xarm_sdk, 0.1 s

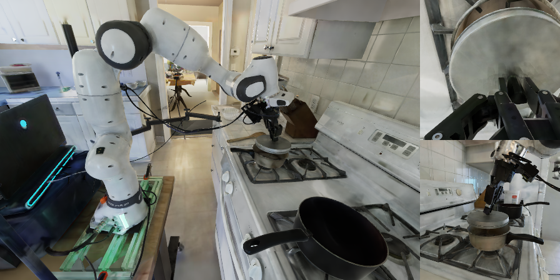R 627 168 143, 33 6 -94, -14 99 2, 21. Camera 322 -503 496, 2 88 -48, 100 -2 1
arm.set_servo_cartesian([626.8, 167.6, 143.0, 178.8, 19.4, -172.4])
arm.set_gripper_position(220)

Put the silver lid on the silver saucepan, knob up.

arm.set_servo_cartesian([621.3, 163.2, 144.9, 179.8, 19.7, -173.1])
arm.set_gripper_position(0)
